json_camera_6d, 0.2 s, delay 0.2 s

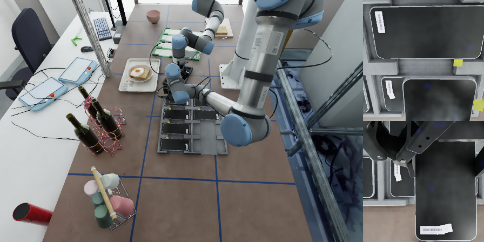R -13 -263 1285, 2 57 82, -100 -3 4, 12. L -37 -170 1233, 2 25 97, -100 -4 3, 76. Camera 995, -1 -58 -82
{"right": {"position": [-0.013, -0.263, 1.285], "rotation": [-0.043, 0.820, -0.571, -0.999, -0.026, 0.037], "gripper": 0.012}, "left": {"position": [-0.037, -0.170, 1.233], "rotation": [-0.042, 0.967, -0.253, -0.999, -0.036, 0.029], "gripper": 0.076}}

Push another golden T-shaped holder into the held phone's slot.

{"right": {"position": [-0.013, -0.260, 1.283], "rotation": [-0.043, 0.820, -0.571, -0.999, -0.026, 0.037], "gripper": 0.015}, "left": {"position": [-0.037, -0.170, 1.233], "rotation": [-0.042, 0.967, -0.253, -0.999, -0.036, 0.029], "gripper": 0.036}}
